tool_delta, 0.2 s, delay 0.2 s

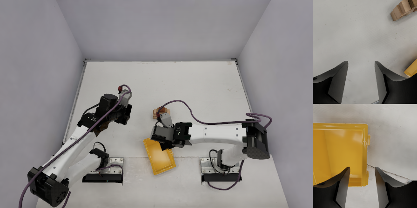R 57 854 256, -16 91 37, 93 1 36, 45. L -168 796 393, 32 71 62, 89 0 -46, 50. Camera 963, 0 87 50, 100 0 0

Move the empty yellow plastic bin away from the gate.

R502503500498502501499 L500500500500500500501
